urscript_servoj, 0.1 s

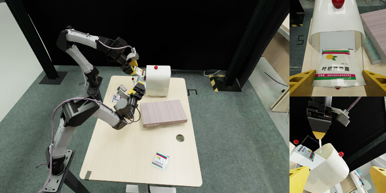R joints 37 126 64 81 -43 -46, 350 101 215, 14 96 24, 48 -28 83, 93. L joints -6 62 49 -30 -3 -2, 326 284 204, 74 -2 -67, -4 -100 -2, 68. Camera 444 -575 836, -5 69 -72, 100 6 0
servoj([0.6509, 2.1979, 1.1086, 1.4160, -0.7499, -0.8066]) # right
rq_move(3) # right
servoj([-0.1116, 1.0851, 0.8582, -0.5164, -0.0546, -0.0346]) # left
rq_move(72) # left

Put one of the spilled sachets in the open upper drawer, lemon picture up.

rq_move(0) # right
servoj([-0.0961, 1.1567, 0.8529, -0.4817, -0.0392, -0.0336]) # left
rq_move(80) # left
